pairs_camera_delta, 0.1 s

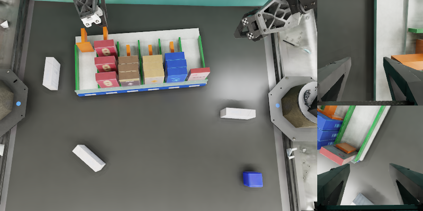R 207 -184 519, -43 2 90, 80 -46 39, 43. L -170 -268 682, 30 36 88, 11 91 -41, 33. Camera 677, 4 -21 -98

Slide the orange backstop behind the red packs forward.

R: position x=+51 y=+0 z=+5 rotation rx=+9.5 ry=+4.5 rz=-10.1 | L: position x=+1 y=+14 z=-10 rotation rx=+0.4 ry=+0.8 rz=+0.0 grip=+1
